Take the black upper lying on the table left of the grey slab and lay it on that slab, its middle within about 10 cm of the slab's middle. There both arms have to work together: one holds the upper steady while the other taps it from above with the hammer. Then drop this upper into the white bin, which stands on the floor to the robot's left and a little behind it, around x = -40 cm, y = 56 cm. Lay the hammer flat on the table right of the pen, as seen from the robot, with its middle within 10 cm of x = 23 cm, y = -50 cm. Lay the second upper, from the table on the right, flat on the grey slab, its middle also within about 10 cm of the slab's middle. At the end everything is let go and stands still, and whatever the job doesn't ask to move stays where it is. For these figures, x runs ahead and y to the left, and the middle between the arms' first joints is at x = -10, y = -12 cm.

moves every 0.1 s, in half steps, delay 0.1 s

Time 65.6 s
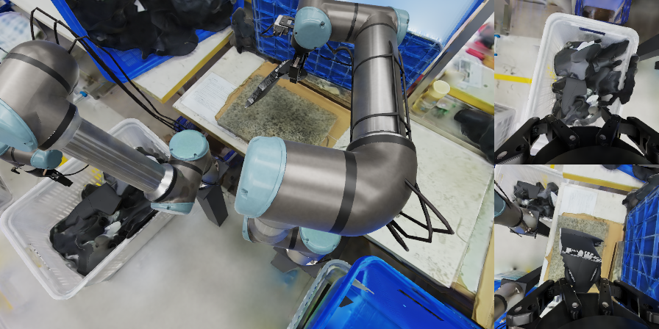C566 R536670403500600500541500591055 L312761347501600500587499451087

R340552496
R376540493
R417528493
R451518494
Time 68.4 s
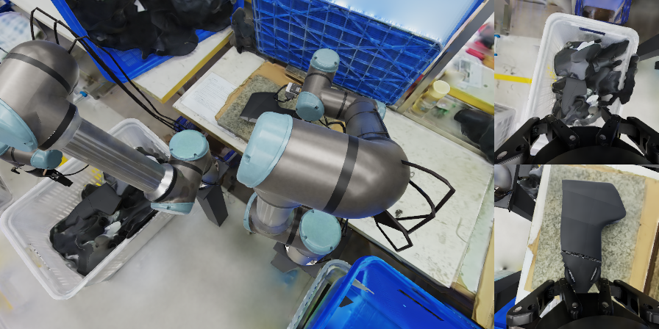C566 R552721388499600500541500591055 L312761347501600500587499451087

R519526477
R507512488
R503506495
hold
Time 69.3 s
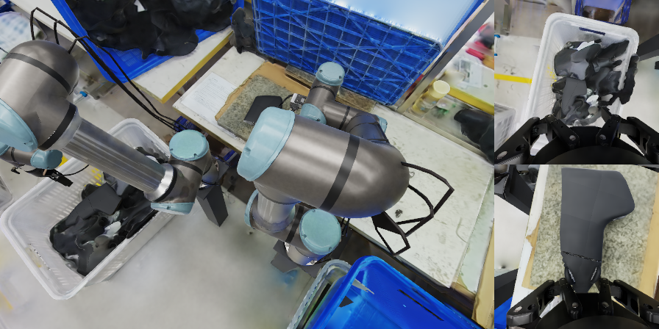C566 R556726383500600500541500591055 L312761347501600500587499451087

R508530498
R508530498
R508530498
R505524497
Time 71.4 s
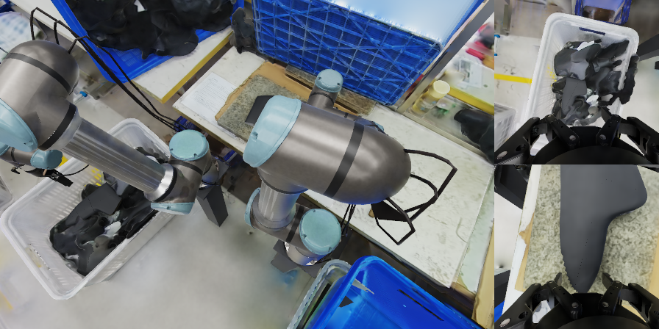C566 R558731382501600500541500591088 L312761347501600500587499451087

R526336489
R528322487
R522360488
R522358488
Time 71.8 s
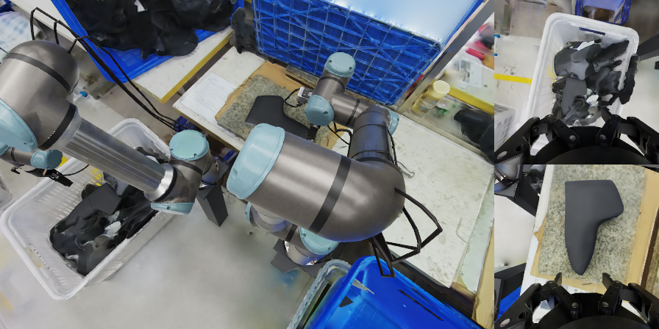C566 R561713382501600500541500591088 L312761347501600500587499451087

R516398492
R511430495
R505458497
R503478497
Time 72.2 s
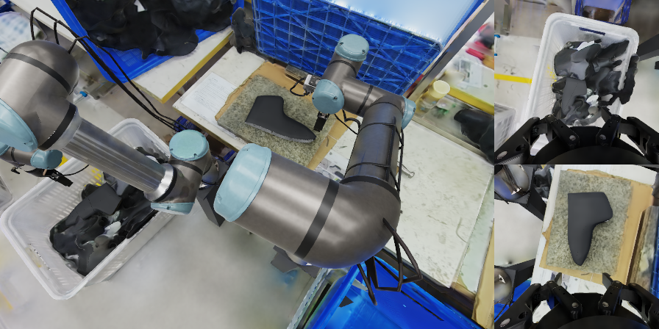C566 R563700380501600500541500591088 L312761347501600500587499451087

R502488499
R500492500
R500496500
hold
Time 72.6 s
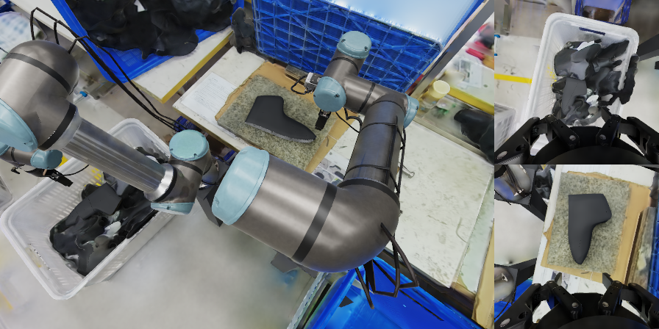C566 R563698380501600500541500591088 L312761347501600500587499451087

hold
hold
hold
hold
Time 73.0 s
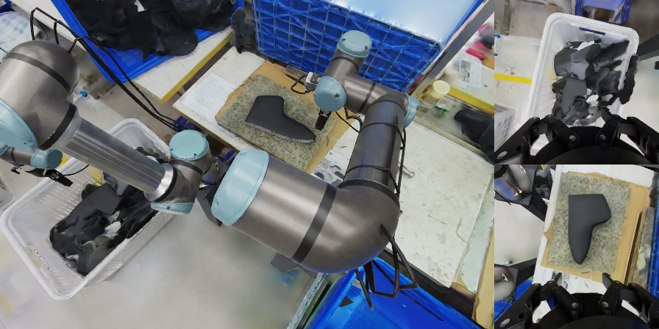C566 R563698380501600500541500591088 L312761347501600500587499451087

hold
hold
hold
hold
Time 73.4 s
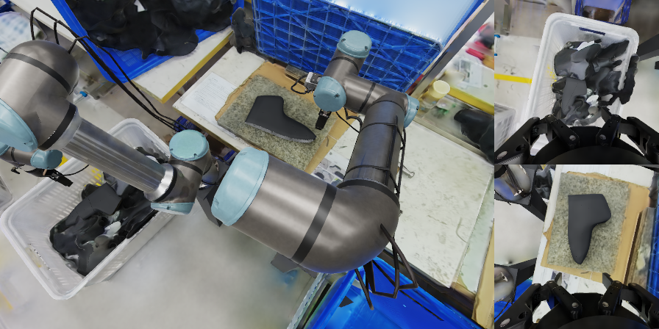C566 R563698380501600500541499591088 L312761347501600500587499451087

hold
hold
hold
hold
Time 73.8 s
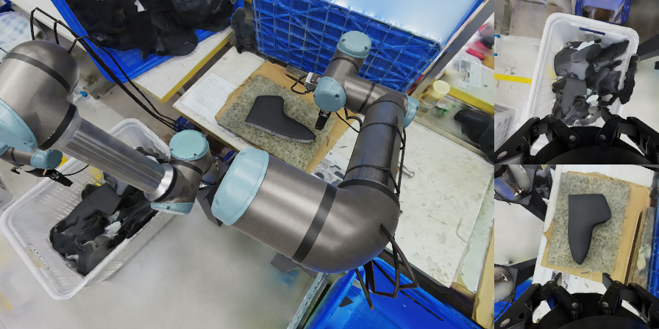C566 R563698380501600500541499591088 L312761347501600500587499451087

done
